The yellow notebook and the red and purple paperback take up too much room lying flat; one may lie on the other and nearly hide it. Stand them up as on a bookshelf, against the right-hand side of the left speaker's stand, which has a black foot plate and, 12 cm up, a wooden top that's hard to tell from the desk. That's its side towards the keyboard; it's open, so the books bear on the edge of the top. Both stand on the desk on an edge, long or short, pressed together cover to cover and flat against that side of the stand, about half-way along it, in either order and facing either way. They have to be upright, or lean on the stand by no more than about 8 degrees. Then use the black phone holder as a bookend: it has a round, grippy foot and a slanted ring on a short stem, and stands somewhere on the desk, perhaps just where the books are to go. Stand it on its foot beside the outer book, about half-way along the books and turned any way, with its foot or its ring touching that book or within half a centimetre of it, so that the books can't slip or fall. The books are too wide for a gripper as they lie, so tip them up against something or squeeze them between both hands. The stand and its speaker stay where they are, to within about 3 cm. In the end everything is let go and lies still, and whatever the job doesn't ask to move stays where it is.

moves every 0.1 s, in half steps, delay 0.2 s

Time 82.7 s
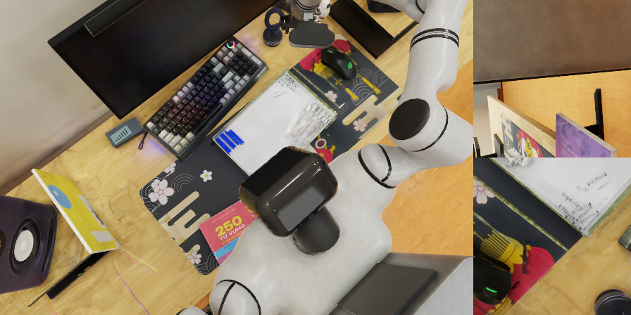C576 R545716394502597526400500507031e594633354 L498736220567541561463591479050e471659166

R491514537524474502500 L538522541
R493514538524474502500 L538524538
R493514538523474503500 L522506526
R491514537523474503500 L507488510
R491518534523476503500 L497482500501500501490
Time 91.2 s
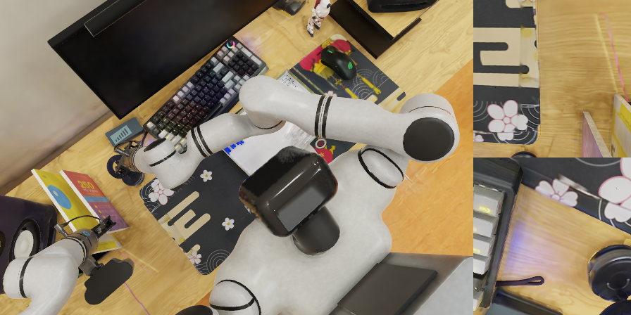C576 R427729307448583522463501407019e518647309 L427714262493596526424511436009e435613192

R501504490
R501504490
R501504490
R501504490
R500502494497500500524 L500500500503500500514
R500500500497500500524 L499498499503500500510
R500496500499500501519 L499496496500500500508
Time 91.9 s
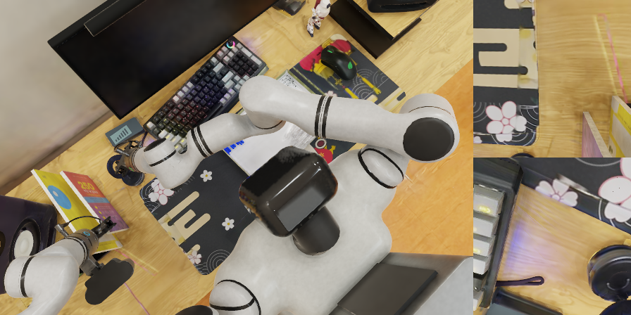C576 R427730307448583521463501407022e518647309 L427714262493596525425511435010e435613192

R497490503 L497494494
R507480501 L497486491
R516466499e498468530 L499478490
R524452499e501456538 L503468489
R527438499 L507460490
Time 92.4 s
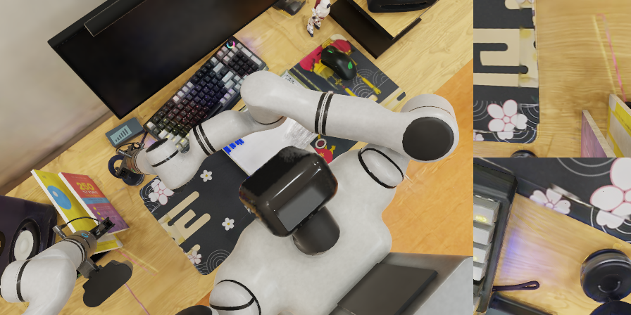C576 R430728305448583520463499407041e519646312 L427712261493596526424511436018e436611191

R552444527503508500500 L521468521499492501500
R577452553501514501500 L535480553497484503500
R589462576504518501500 L539488579499488504500
R588466578504520501500 L532494581499488504500
R584476580503520503500 L522504582499484504505
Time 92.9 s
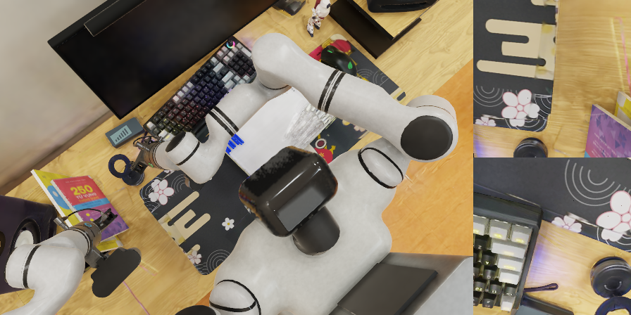C576 R447716309450584523457499410041e525638327 L432705268488597523432509427018e434609199

R583484581501518501500 L511512582497482503505
R586490584503518500500 L506518583497482503508
R586490584501520501500 L505522585496480504506
R586490584501520501500e576510551 L506524583496480504507
R587490586503520500500e580512547 L508522582497480503505
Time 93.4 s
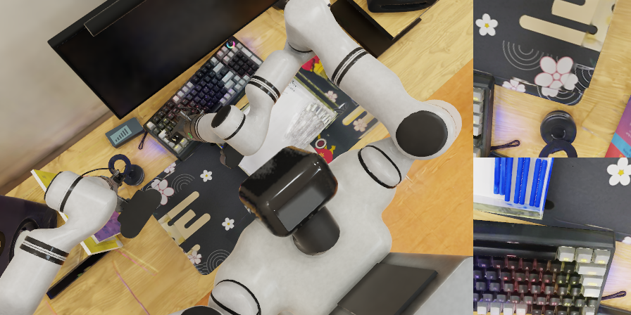C576 R467712325454583531444500417041e537636342 L433707286481597517446505416025e429617223

R587492583501520501500 L506524575497480503507
R587490580501520501500 L505526571496482501505
R552492553501512501500 L505526542497492500500
R514494523 L506526517
R494494503 L501518501
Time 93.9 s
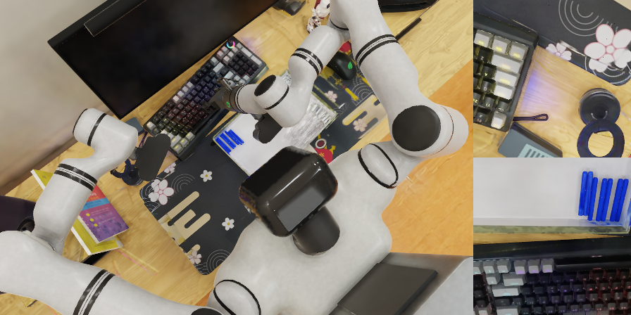C576 R489711344460584538432501427041e556637352 L432713304476596511463501407035e434623246

R493496501 L500508500
R493496501
R494496503
R496496501
R497498503
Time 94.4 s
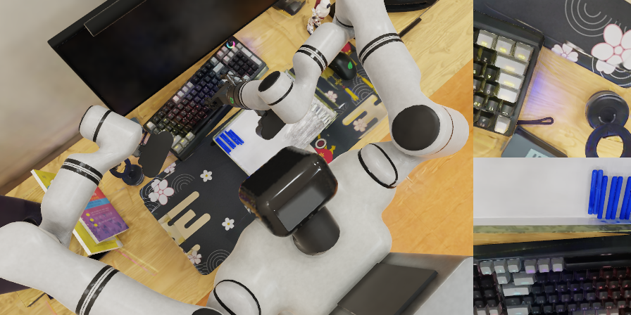C576 R490711345460583538431500427041e558636353 L432715306476596510463500407035e435625248

hold
hold
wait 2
L496526504500490500500
L490546507500482500500
L496546507500486500500
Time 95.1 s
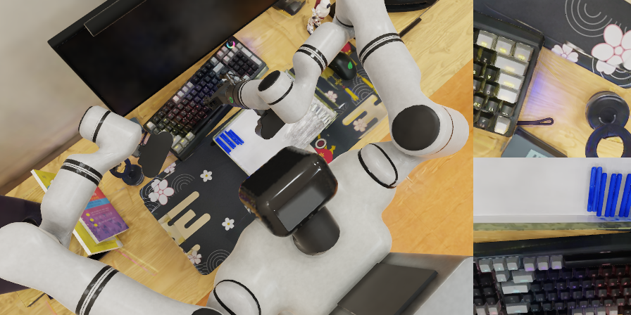C576 R490711345460583538431500427041e558636353 L432716306476596510464501407035e435626248

L497538506
L496532504
L496528501
L497522503
L499514501
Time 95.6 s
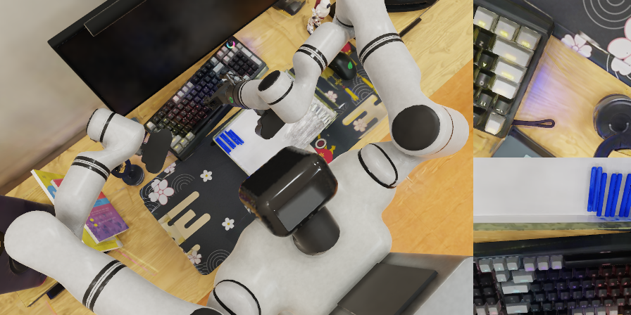C576 R490711345460583538431500427041e558636353 L429727307475596508472501404035e437632251

L499510501
L499510501
L500508500500500500465
L500504500500500500465
L500500500500500500478
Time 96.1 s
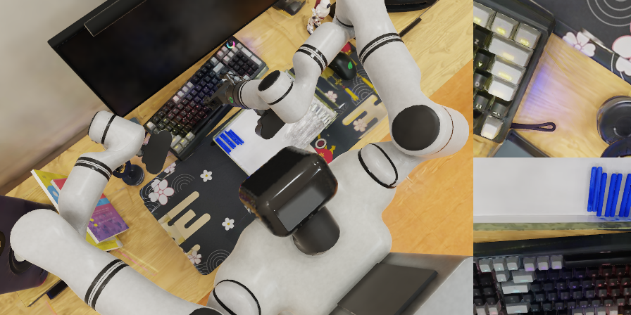C576 R490711345460583538431500427041e558636353 L429729307475596508472501404029e437634251

L500500500500500500481
L500500500500500500481
L500500500500500500481
L500492500
L500482500
L501484501
L503492503500500500482
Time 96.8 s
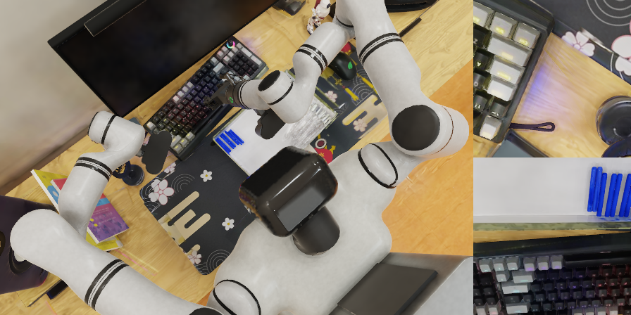C576 R490711345460583538431500427041e558636353 L429729307475596508472501404019e437634251

L503496500499500499482
L501498501500500500482
hold
hold
hold
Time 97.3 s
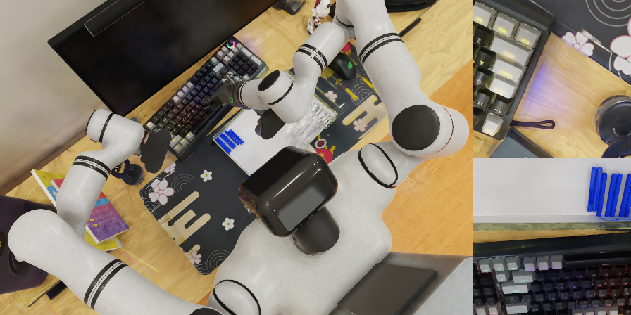C576 R490711345460583538431500427041e558636353 L429728307475596508472501404019e437632250

hold
L499498490500522500490
L496498479500544500490
L485500467500548500490
L483500469500548500490
L487500470500548500490
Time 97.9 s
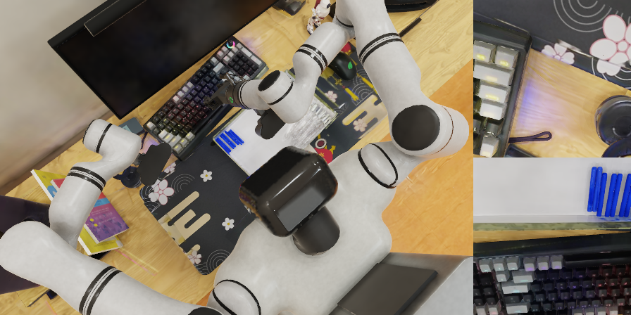C576 R490711345460583538431500427041e558636353 L429727304478597514447501415019e434631244

L490500470500546500490
L486500472500540500490
L483500472501534499490
L479502473501518499490
L473502476
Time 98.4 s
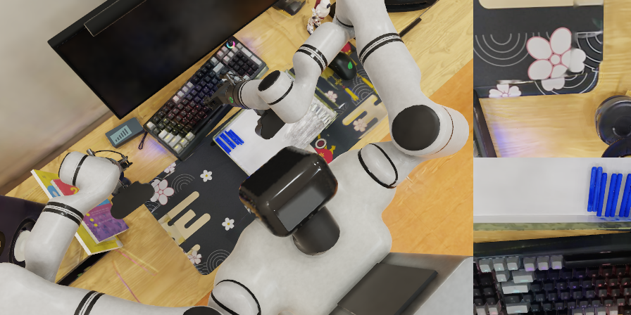C576 R490711345460583538431500427041e558636353 L427728298485597521419500442019e429629232

L476502481
L479500484
L479500484
L476502481
L476502481
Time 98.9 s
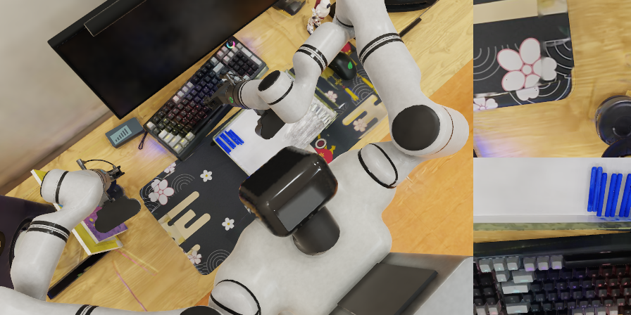C576 R490711345460583538431500427041e558636353 L423728293487596523416501446019e428628225

L479500481
L485500487
L487500490
L492500494
L494500497
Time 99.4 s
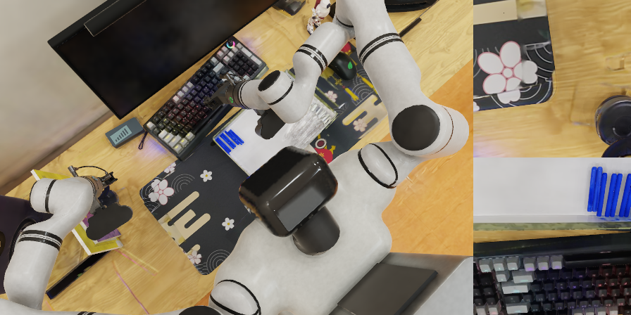C576 R490711345460583538431500427041e558636353 L419728290487597522416501446019e428627222

L496500499
L496500499
L496500499
L496500499
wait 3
L496500499
L494500497
L493502496
L496504496
